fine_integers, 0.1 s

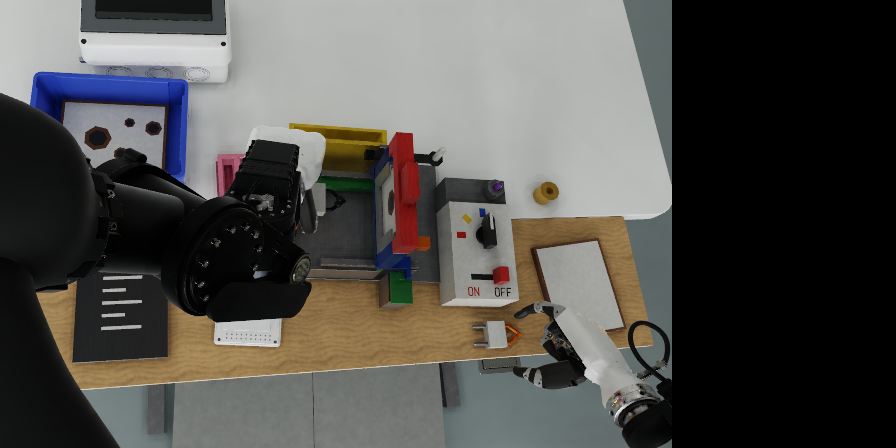R 213 -174 45, 13 85 -50, 99 -14 2, 64, tips -116 102 153, -126 183 162, -106 114 121, -122 112 104, -143 110 95. L 380 110 146, -15 -53 -83, 99 -10 -11, 48, tips 47 104 187, 50 186 197, 52 125 145, 71 129 131, 93 133 126. Camera 153 203 774, 29 -17 -94, -4 -98 17
21331,-17380,4488,-17105,-15057,-10093,6432,-11572,10213,15269,-12594,18344,16184,-10630,11406,12104,-12210,11214,10423,-14346,11011,9538,38029,11050,14631,20075,18779,-7130,4849,4740,10394,18670,5041,18591,19692,5231,12469,14455,7056,12947,13119,9273,13317,12575

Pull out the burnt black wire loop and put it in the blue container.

21328,-17370,4492,-17103,-15055,-10094,6823,-11556,10259,15270,-12595,18272,16209,-10630,11406,12104,-12204,11215,10415,-14345,11011,9536,37974,11066,14546,20082,18792,-7147,4946,4742,10422,18671,5045,18562,19695,5231,12469,14455,7056,12947,13119,9273,13317,12575
